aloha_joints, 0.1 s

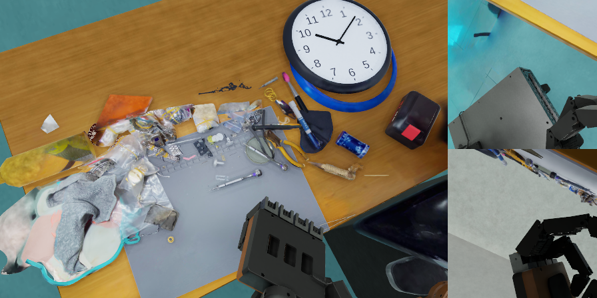R joints 121 -95 59 56 94 -49 -25, 397 -35 -5, 91 38 16, 41 -87 -29, 49, tips -92 -72 150, -116 -136 143, -77 -139 150, -37 -91 43, -18 -109 36. L joints -146 -97 -39 69 6 -68 135, 416 -16 52, -40 15 -91, 91 21 -36, 33, tips -95 78 145, -91 108 144, -71 128 141, -37 90 42, -18 109 35. Camera 444 150 760, 29 -12 -95, -10 -99 10
[-2.543, -1.686, -0.687, 1.202, 0.098, -1.183, 2.357, 0.22, -0.095, 0.078, 0.145, -0.091, 0.108, 0.144, -0.071, 0.128, 0.141, -0.037, 0.090, 0.042, -0.018, 0.109, 0.035, 2.120, -1.651, 1.022, 0.981, 1.637, -0.852, -0.432, 0.32, -0.092, -0.072, 0.150, -0.116, -0.136, 0.143, -0.077, -0.139, 0.150, -0.037, -0.091, 0.043, -0.018, -0.109, 0.036]

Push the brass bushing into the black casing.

[-2.535, -1.613, -0.657, 1.271, 0.092, -1.195, 2.311, 0.22, -0.095, 0.078, 0.145, -0.092, 0.108, 0.143, -0.071, 0.128, 0.140, -0.037, 0.091, 0.043, -0.019, 0.110, 0.035, 2.120, -1.651, 1.022, 0.981, 1.637, -0.852, -0.432, 0.32, -0.092, -0.072, 0.150, -0.116, -0.136, 0.144, -0.076, -0.138, 0.150, -0.038, -0.091, 0.042, -0.018, -0.109, 0.035]
